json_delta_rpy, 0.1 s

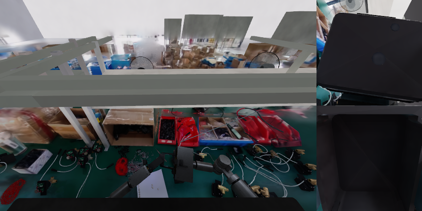R 334 -30 268, 12 99 10, 89 -15 44, 51. L 326 -7 267, 57 -81 16, -33 -4 94, 68. Base. Camera 71 -2 837, 78 0 -62, 0 -100 0

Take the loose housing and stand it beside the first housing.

{"right": {"grip": 0.51}, "left": {"position": {"x": 0.2, "y": 0.2, "z": -2.1}, "rotation": {"roll": 0.3, "pitch": 0.2, "yaw": 0.0}, "grip": 0.61}}
